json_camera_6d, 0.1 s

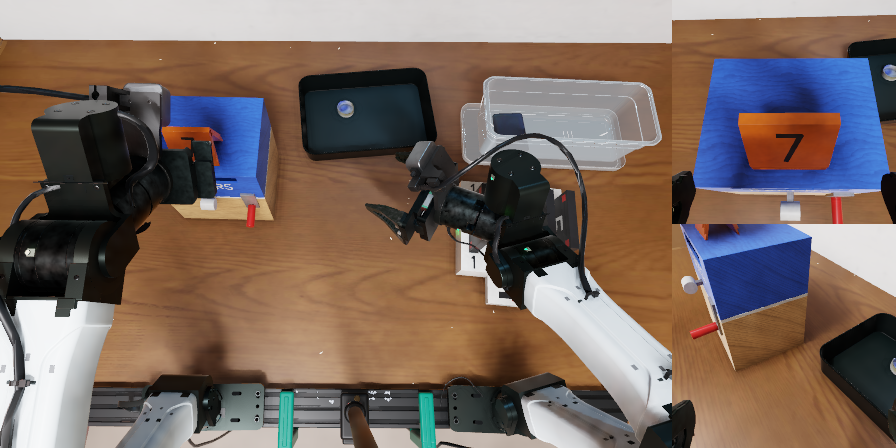R 78 -60 634, -82 -35 45, 50 -82 28, 91. L -210 -94 548, 2 -49 87, 100 2 -1, 90. Camera 786, 0 -32 -95
{"right": {"position": [0.078, -0.060, 0.634], "rotation": [-0.266, -0.456, -0.849, 0.504, -0.817, 0.281], "gripper": 0.091}, "left": {"position": [-0.210, -0.094, 0.548], "rotation": [0.018, -0.871, -0.492, 1.000, 0.024, -0.006], "gripper": 0.090}}

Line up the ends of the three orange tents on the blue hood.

{"right": {"position": [0.078, -0.060, 0.634], "rotation": [-0.265, -0.456, -0.850, 0.505, -0.816, 0.280], "gripper": 0.091}, "left": {"position": [-0.211, -0.069, 0.554], "rotation": [0.013, -0.825, -0.565, 1.000, 0.022, -0.010], "gripper": 0.091}}
